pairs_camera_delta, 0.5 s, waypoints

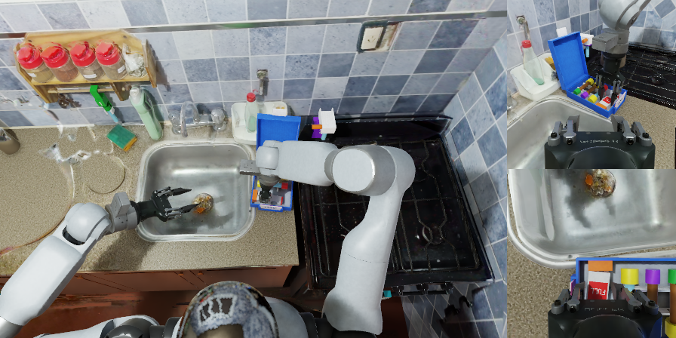R 35 97 1190, -6 42 91, 12 -90 42, 40. L -185 86 1014, 76 -18 62, 49 78 -39, 52. Camera 1143, -2 -43 -90

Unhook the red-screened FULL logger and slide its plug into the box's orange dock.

R: position x=+1 y=-2 z=+3 rotation rx=-0.1 ry=+0.6 rz=-0.1 grip=-40 | L: position x=+0 y=+0 z=+0 rotation rx=+0.0 ry=+0.0 rz=-0.1
